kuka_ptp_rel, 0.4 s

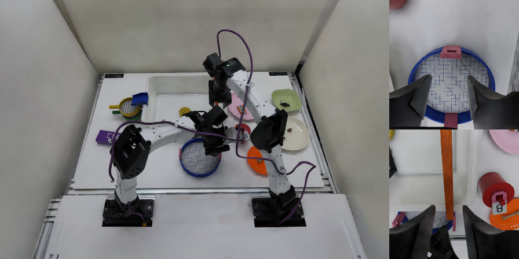R joints 31 130 139 -85 10 30, 394 -75 187, 31 -2 -95, 0 -100 2, 39. L joints -54 108 84 -41 18 33, 224 -59 105, 0 -51 -86, -100 1 0, 50. Camera -201 36 959, 52 0 -85, -1 -100 0

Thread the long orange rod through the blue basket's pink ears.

R: PTP_REL {A1 0.00, A2 0.00, A3 0.00, A4 0.08, A5 0.00, A6 0.00}
L: PTP_REL {A1 0.01, A2 -0.17, A3 -0.44, A4 0.41, A5 0.07, A6 0.13}
L: GRIP(50.0)
